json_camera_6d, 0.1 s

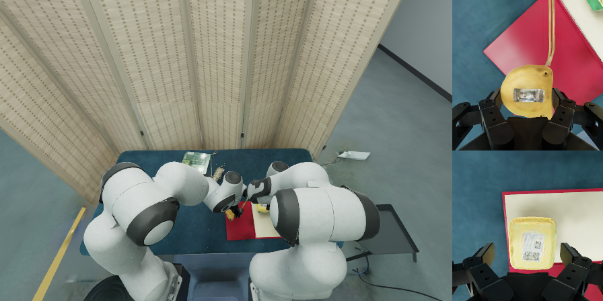R 225 279 1063, -1 65 76, 0 76 -65, 85. L 23 327 1028, -2 66 75, 79 46 -39, 63. Camera 1077, 0 -65 -76
{"right": {"position": [0.225, 0.279, 1.063], "rotation": [1.000, 0.008, 0.006, -0.002, 0.764, -0.645], "gripper": 0.085}, "left": {"position": [0.023, 0.327, 1.028], "rotation": [0.607, -0.589, 0.534, 0.794, 0.465, -0.392], "gripper": 0.063}}

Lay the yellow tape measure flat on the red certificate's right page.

{"right": {"position": [0.260, 0.263, 1.030], "rotation": [1.000, 0.014, 0.004, -0.008, 0.757, -0.654], "gripper": 0.085}, "left": {"position": [0.041, 0.326, 1.014], "rotation": [0.598, -0.605, 0.525, 0.801, 0.453, -0.391], "gripper": 0.024}}
